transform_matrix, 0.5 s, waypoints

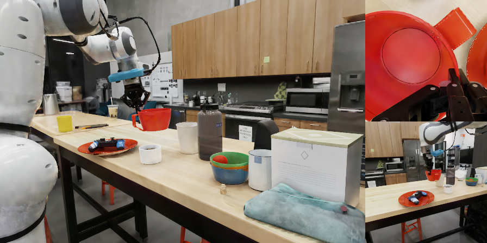R 588 191 168, 6 -14 -99, -41 90 -15, 5. Camera -180 -481 282, 85 51 -15, 51 -86 -4
matrix: -0.911 -0.408 0.057 0.588 -0.412 0.901 -0.135 0.191 0.003 -0.147 -0.989 0.168; gripper: 0.005

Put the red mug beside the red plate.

matrix: -0.873 -0.483 0.060 0.602 -0.487 0.864 -0.126 0.211 0.009 -0.140 -0.990 0.113; gripper: 0.000
